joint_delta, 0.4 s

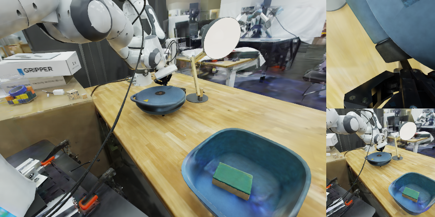R joints 7 70 0 -57 -3 151 -45, 861 108 77, 40 2 -92, -74 61 -30, 0. Camera 65 -417 423, 72 51 -48, 55 -84 -6

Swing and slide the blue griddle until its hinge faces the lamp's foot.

R494495475487499503523501
